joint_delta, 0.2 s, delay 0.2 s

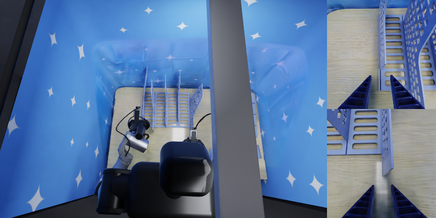R joints 15 -16 36 -129 20 69 -56, 278 -139 41, 62 1 -79, 2 -100 0, 30. L joints 0 18 -20 -131 -5 79 62, 376 182 110, 67 1 -74, 2 -100 1, 34. Camera 51 47 1318, 31 0 -95, 3 -100 1

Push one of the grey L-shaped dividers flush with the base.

R466474510535509470551501 L500518463620464365442496
